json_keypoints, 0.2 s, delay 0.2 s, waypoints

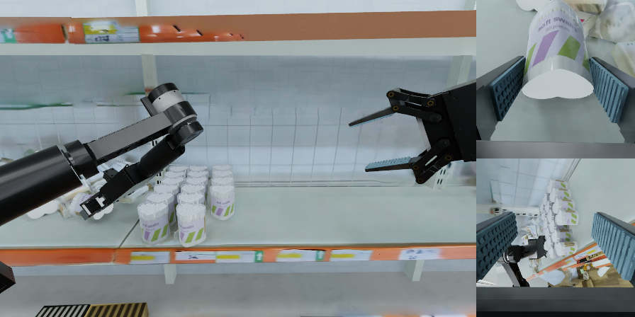R 458 -210 226, 66 63 -41, -21 -37 -90, 70. L 604 352 27, 27 75 -60, 94 -33 0, 58. Base. Camera 93 0 318, 95 0 -30, -1 -100 0
{"right": {"points": [379.2, -285.3, 275.4, 467.9, -193.2, 266.8, 448.8, -226.5, 185.2]}, "left": {"points": [572.1, 261.8, 99.3, 641.0, 339.4, 27.4, 567.1, 365.4, 27.3]}, "base": [0.0, 0.0, 0.000]}

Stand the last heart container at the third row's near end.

{"right": {"points": [379.7, -284.6, 277.1, 468.4, -191.8, 268.6, 449.0, -227.3, 185.1]}, "left": {"points": [571.5, 257.0, 102.0, 638.2, 336.4, 31.5, 569.8, 360.4, 31.1]}}
